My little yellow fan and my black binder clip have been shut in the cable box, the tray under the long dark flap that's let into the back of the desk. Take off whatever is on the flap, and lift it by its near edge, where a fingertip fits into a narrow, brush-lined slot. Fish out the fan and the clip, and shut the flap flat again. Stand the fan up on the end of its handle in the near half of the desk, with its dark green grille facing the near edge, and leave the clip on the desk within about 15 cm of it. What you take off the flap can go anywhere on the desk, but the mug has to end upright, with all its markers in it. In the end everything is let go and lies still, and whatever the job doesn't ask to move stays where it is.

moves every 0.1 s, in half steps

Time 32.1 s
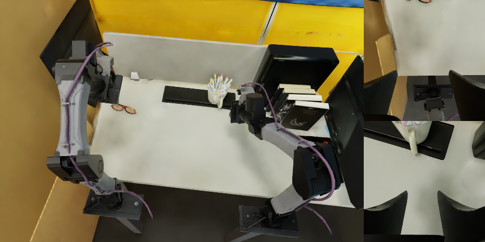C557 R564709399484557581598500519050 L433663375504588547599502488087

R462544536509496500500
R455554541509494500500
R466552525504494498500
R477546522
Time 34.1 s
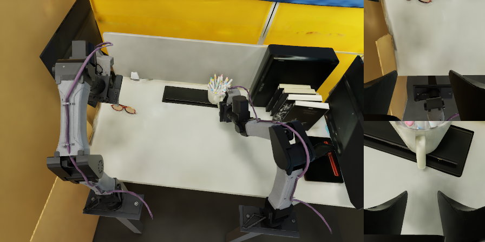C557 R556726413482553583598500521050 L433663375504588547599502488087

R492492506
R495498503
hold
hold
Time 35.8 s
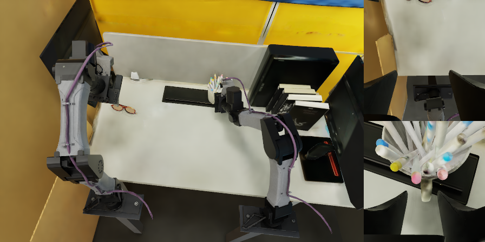C557 R551726427481551584598500522050 L433663375504588547599502488087

R506508522
R507510519
R508510516
R510510515
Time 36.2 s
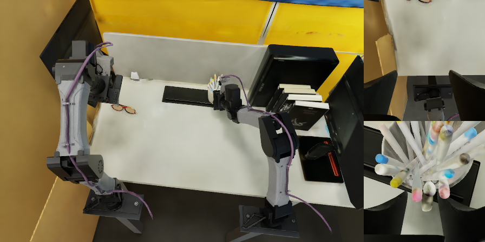C557 R550726430481551584598500522050 L433663375504588547599502488087

R510510515
R511510515
R511512510
R512508506
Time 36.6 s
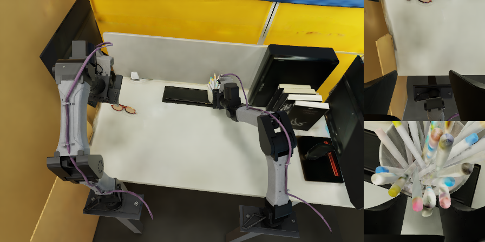C557 R550727432482552584598499521050 L433663375504588547599502488087

R512506503
R512506503
R512506501
R512506501
R507504501
R507504501
R506504499
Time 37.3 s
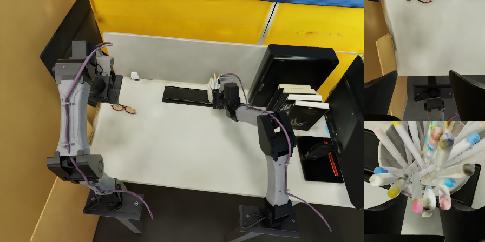C557 R550727433482552583598499521050 L433663375504588547599502488087

R506504499
R506502499
R504502498
hold
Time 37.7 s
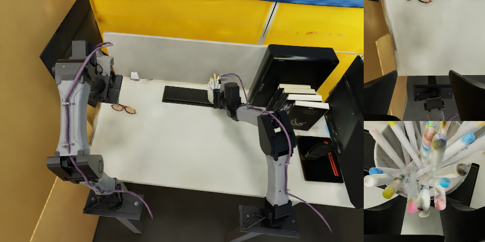C557 R551727433483552584598499521050 L433663375504588547599502488087

hold
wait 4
R499502498500500500460
R499502498500500500460
R499502498500500500467
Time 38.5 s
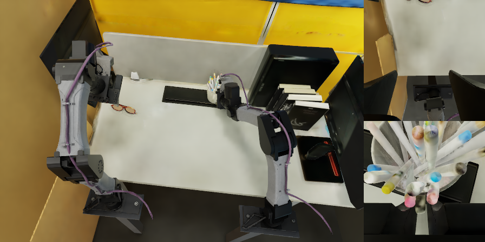C557 R551727433483552583598499520012 L433663375504588547599502488087

R497502499501500502488
R499502498500500500488
R499502498500500500488
R499498498503500501490
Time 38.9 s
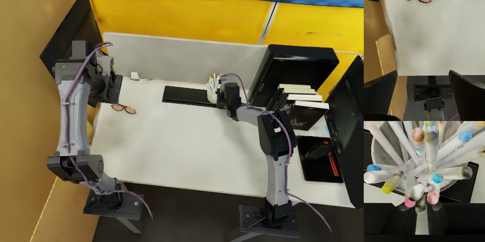C557 R551727433483552584598499520012 L433663375504588547599502488087

R499494498
R501482497507500501490
R502468495510500502490
R504456494512500503490
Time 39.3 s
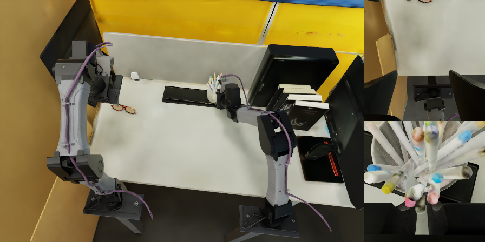C557 R551727433483550585598499520012 L433663375504588547599502488087

R505442493515500504490
R504438494515500504490
R504434498515500504490
R502436504514500502490
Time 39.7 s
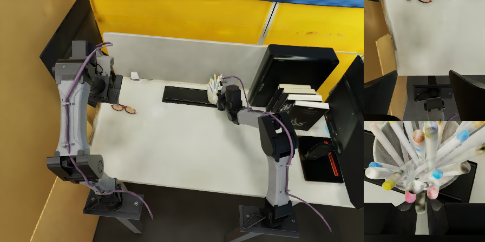C557 R552727431483548586598499520012 L433663375504588547599502488087

R503438505512500503490
R501438506512500503490
R501438506512500503490
R501438506512500503490
R501438506512500503490
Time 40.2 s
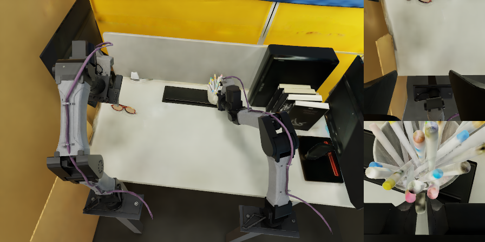C557 R552727431483548586598499520012 L433663375504588547599502488087

R501440506512500503490
R500444509512500503490
R499454512511500504490
R499458512510500502490
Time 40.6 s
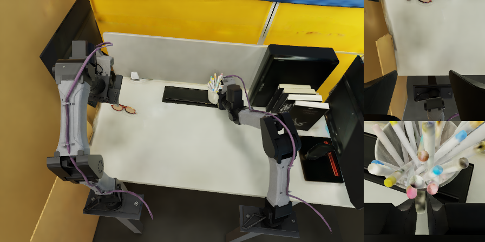C557 R552723430482547586598499520012 L433663375504588547599502488087

R499466512510500502490
R498474510507500501490
R500484509
R499488507
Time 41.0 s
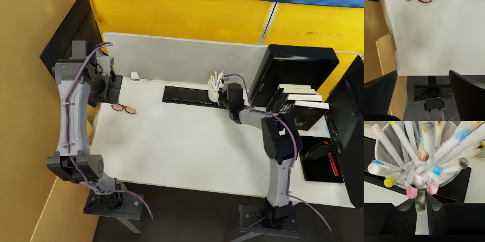C557 R552721431482545587598499520012 L433663375504588547599502488087

R499490507
R499490507
R499490507
R499490507
R498490505
R498490505
R498492505
R498494505
R499498503
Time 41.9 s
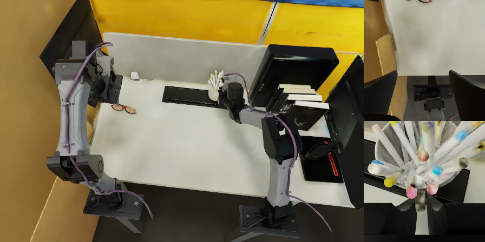C557 R552719432482544588598499520012 L433663375504588547599502488087

hold
R499504498
hold
R499504498
hold
hold
R499504498
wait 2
R507504492500502500490
R513504485500504500490
R533506462498510501490
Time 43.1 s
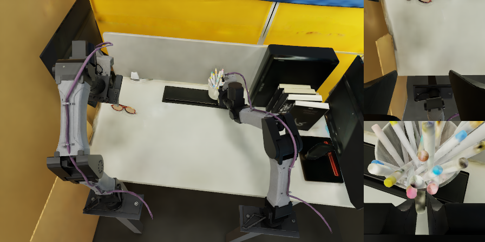C557 R552718432482542589598499520012 L433663375504588547599502488087

R552514437496518500490
R570522424493524499490
R580528422493528499490
R574530431493528499490
